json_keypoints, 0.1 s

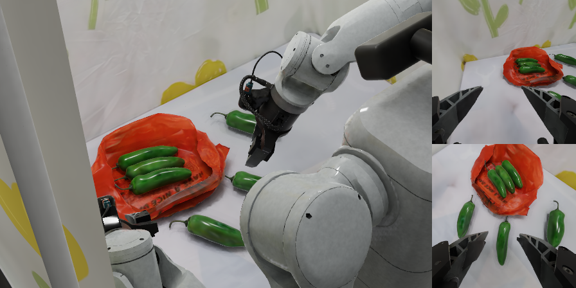R 352 -40 116, 29 26 -92, 65 -76 -1, 61. L 358 296 141, 78 -23 -58, -29 -96 -2, 79. Camera -296 558 1035, 55 -43 -71, -61 -79 0
{"right": {"points": [317.4, -71.8, 226.4, 325.8, -9.4, 116.4, 378.5, -71.5, 115.4]}, "left": {"points": [263.7, 323.1, 210.4, 343.5, 248.7, 140.1, 372.1, 343.3, 142.0]}}

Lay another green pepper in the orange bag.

{"right": {"points": [288.2, -91.9, 210.6, 298.6, -30.6, 100.0, 345.5, -98.3, 97.6]}}
